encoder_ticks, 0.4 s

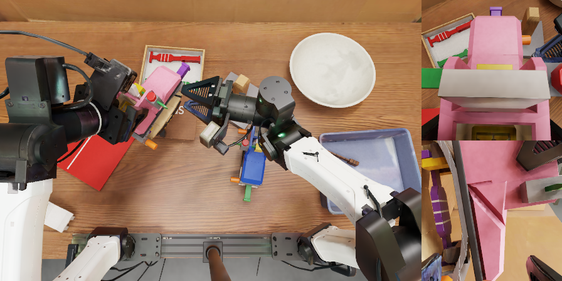R joints 29 88 49 34 -47 -89, 316 67 291, 24 97 -4, 7 3 100, 66. L joints -2 67 82 -67 23 23, 279 175 332, 55 -40 -73, -55 -83 4, 54. Camera 55 23 816, 30 -1 -95, 0 -100 1
2376,3049,2603,2440,1513,1031,66,2029,2812,2986,1283,2305,2304,54

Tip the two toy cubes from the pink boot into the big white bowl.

2404,3086,2639,2442,1547,1038,66,2029,2812,2986,1283,2305,2304,13
